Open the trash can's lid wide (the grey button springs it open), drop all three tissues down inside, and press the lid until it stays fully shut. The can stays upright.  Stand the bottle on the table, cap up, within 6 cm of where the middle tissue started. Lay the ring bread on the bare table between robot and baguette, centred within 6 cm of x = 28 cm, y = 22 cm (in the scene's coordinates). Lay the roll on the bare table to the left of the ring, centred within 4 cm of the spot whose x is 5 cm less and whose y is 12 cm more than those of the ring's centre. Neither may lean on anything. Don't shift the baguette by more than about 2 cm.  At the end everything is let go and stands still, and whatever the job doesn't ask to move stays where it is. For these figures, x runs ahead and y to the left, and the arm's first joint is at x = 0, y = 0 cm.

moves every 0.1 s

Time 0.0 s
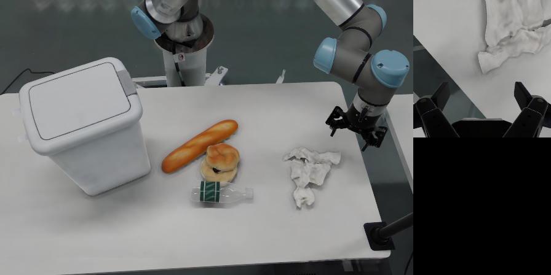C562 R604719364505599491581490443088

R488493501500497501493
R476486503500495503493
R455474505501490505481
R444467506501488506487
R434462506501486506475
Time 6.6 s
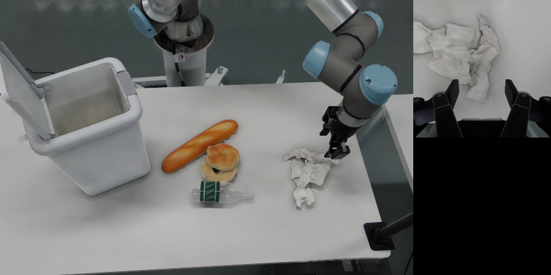C562 R590721362496600503499502400066

R549526495497522496500
R537520496498516497500
R518509498499507499500
R509504499
R502499500
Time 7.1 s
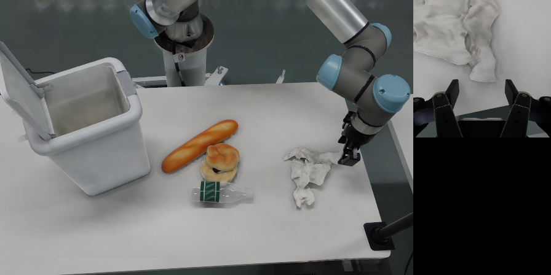C562 R602728360500600500480500402066

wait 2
R501509500
R500520499
R499528499
R499529500
R499526500
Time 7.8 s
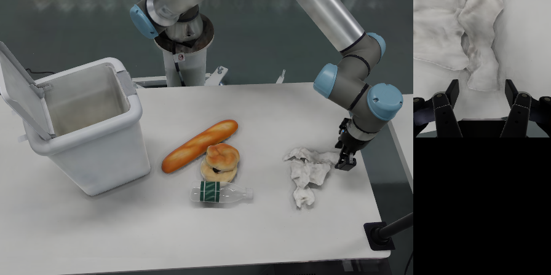C562 R602737360500600500481500402066

R499522500
R499512499500501500460
R499505500500501500460
R499500500500501500460
R499500500500500500460
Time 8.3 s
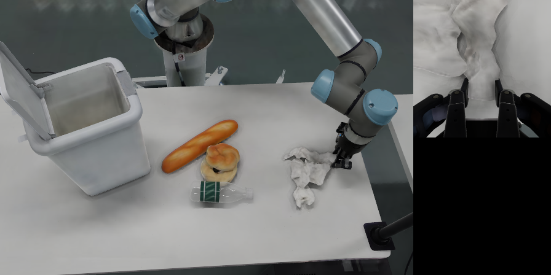C562 R602741360500600500480500402035

R499500499500500500465
R499500500500500500465
R499492500500500500465
R500484500
R500469499
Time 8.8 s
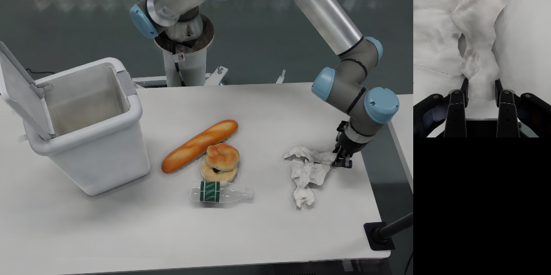C562 R602738360499600501480500402035

R501459499
R501461499
R501469499
R501484499
R500491499
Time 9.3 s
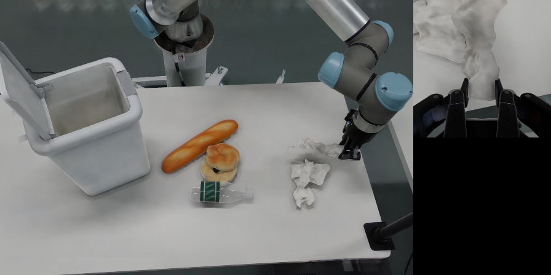C562 R602726360499600501480500402035

R500497500
R500498500
R500498500
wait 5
R489493501499499502490
R478486503499497504490
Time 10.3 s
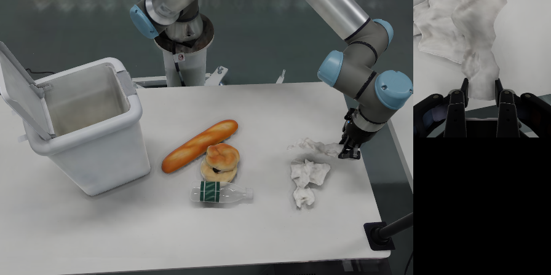C562 R600724361498600500481499402035

R459474506499495507490
R449468508499493509490
R439461509499492511490
R438460509498492512490
R436460509498492512490
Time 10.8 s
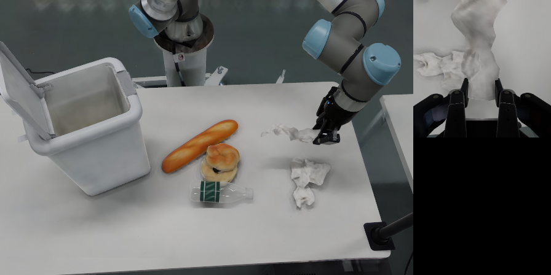C562 R575708365483598497493495400035

R437461509498492512490
R437460509499491512490
R437460509499492512490
R436460509499492512490
R436460509498492512490
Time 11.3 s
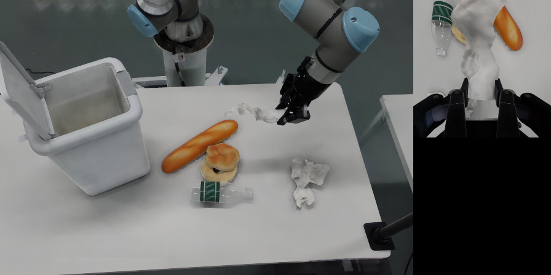C562 R549691369467594492506494400035

R437460509498491512490
R437459509498491512490
R437460509499492512490
R437460509499492512490
R437460509499492512490
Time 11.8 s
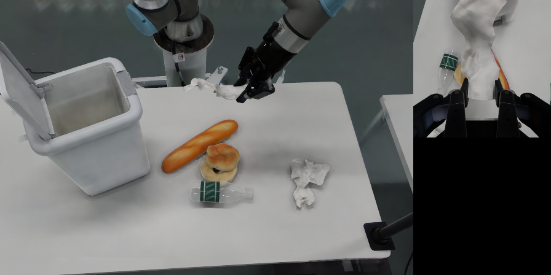C562 R517671374450585483522494403035

R437460509498492512490
R437460509498492512490
R437460509499492512490
R437460508499491512490
R436461508499491512490
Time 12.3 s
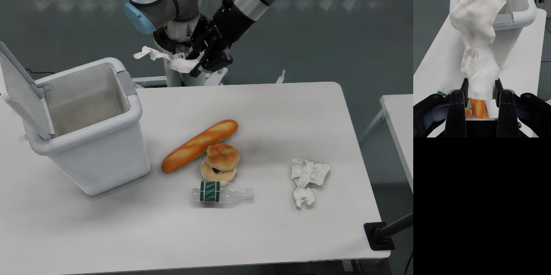C562 R488652378437573474536498407035

R433469500498493512490
R431476494497495513490
R430490482496497512490
R431498475495498512490
R436511471495500510490
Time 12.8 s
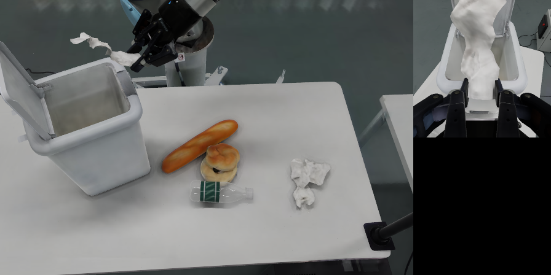C562 R456644373427558466542500409035

R443518473496500509490
R461523481498500505490
R475523488
R490514495501500500536
R495506498501500500536
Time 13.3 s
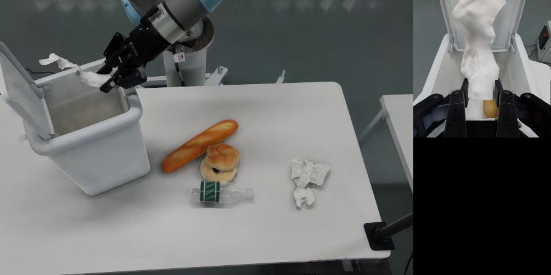C562 R442652366423553464542500409039

R500501500501500500536
R501501500500500500527
R501501500500501500516
R501501499
hold
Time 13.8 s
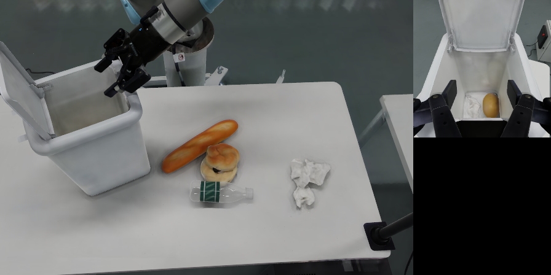C562 R442652366423553465542500409071

hold
hold
hold
R511496506
R523493511
R543486520
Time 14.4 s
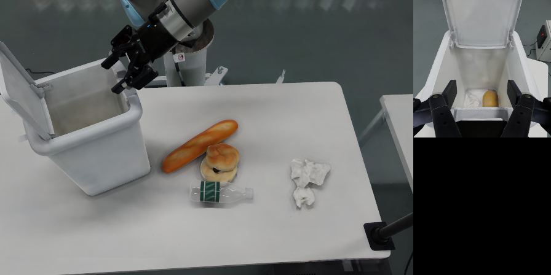C562 R448651369423553465542501409071

R554483526
R566486526
R569494523
R571511511502501493500
R570523503504502488500
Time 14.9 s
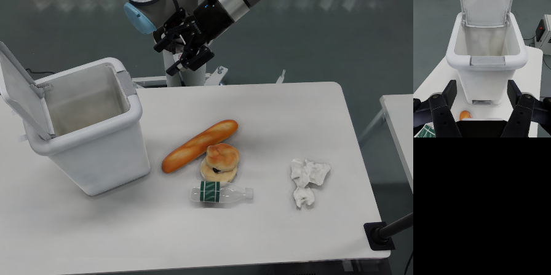C562 R478649377425557466541500409071

R566536493506503485500
R564541489505503486500
R561544486505503486500
R561544486505503486500
R561544486505503486500
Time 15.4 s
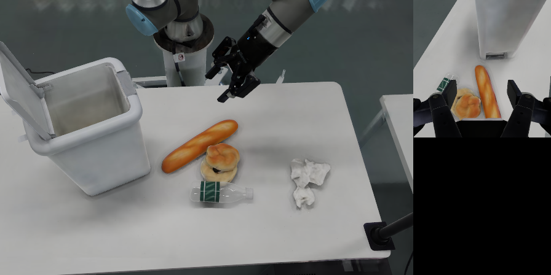C562 R507669372439575475536498407071

R562544486505503485500
R562544486505502485500
R562544486505502486500
R562544486505503486500
R562543486505503486500
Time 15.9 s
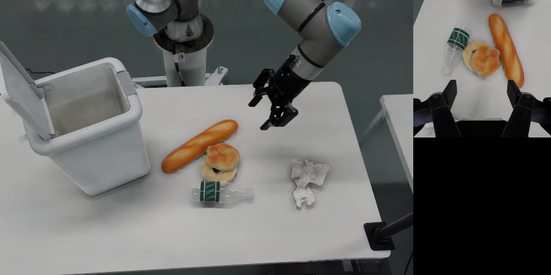C562 R536689365458589483532497405071

R562544486505503486500
R561544486505503486500
R561544486506503486500
R561543486506503486500
R561544486505503486500
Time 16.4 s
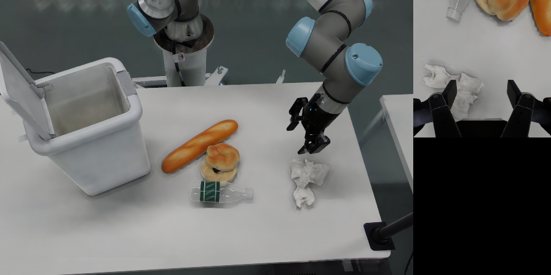C562 R564709358479597493527499404071

R561544486505503486500
R558542487505503487500
R555539487505502487500
R542530490503502490500
R530522492502502493500
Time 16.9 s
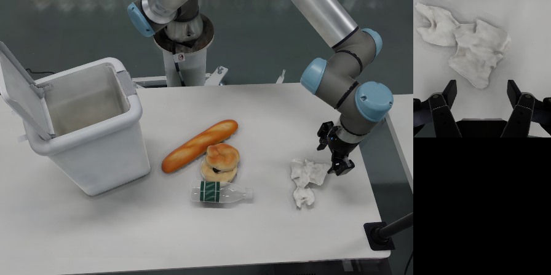C562 R588726352498600499523500403071

R514511496501501497500
R506505498
hold
hold
hold
R500510500500501500500
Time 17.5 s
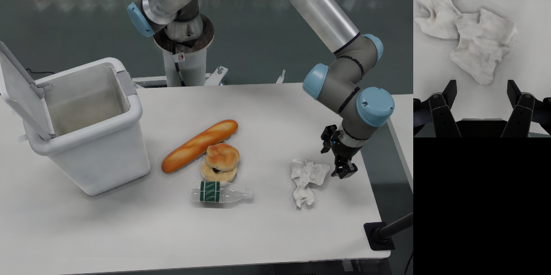C562 R591728351500600500523500403071

R500521500
R500529501500502500500
R500529501
R499526501
R500522501
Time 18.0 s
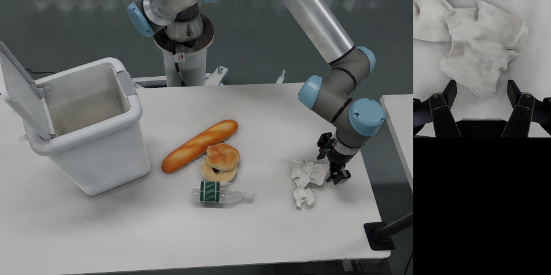C562 R591739351500600500521500402071

R500513501500501500460
R500505501500501500460
R499501501500500500460
R500500501500500500460
R500500501500500500461
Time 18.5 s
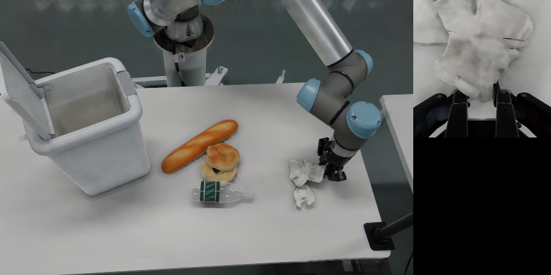C562 R591742351500600500520500402027

R500499500500500500471
R500499500500499500475
R500499500500500500475
R500492500500500500475
R500484500
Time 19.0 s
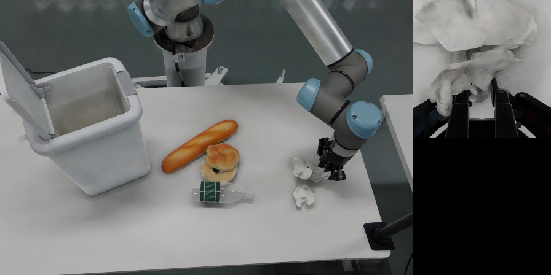C562 R591741352500600500520500402026

R501470500
R501461500
R501453499
R500451499
R500460499
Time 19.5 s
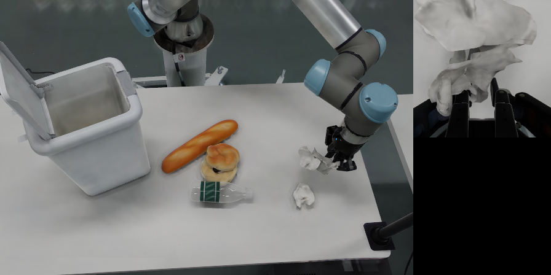C562 R591722352500600500520500402026

R500470500
R500486500
R500493500
hold
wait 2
R490492503500498500490
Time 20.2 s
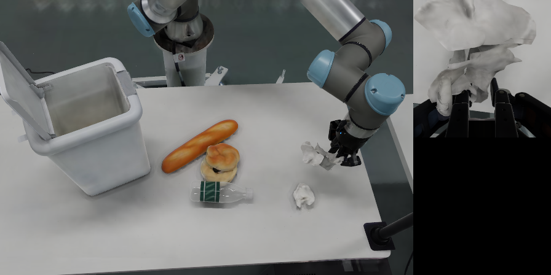C562 R591717352500600500521500402026

R479484506500496500490
R461471511500494500490
R450464513500492500490
R442457516500490500490
R441456517500490500490
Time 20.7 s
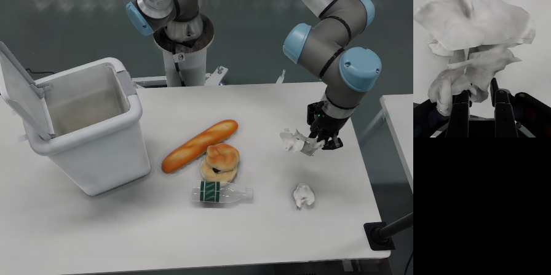C562 R572702358500600500532500405025

R440455518500490500490
R440456517500490500490
R440456517500490500490
R440456517500490501490
R440456518500490501490
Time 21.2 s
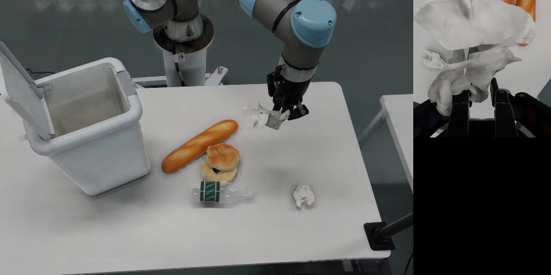C562 R547683366500600500546500411025

R440456517500489500490
R440456517500490500490
R440456518500490500490
R441457518500490500490
R441456517500489500490
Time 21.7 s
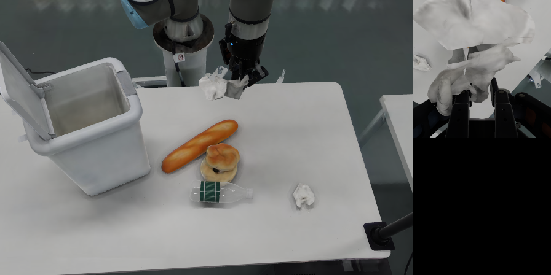C562 R517661375500600500561500421025

R441455517500490500490
R440455517500490500490
R440455517500490500490
R440456517500489500490
R439458514500489500490
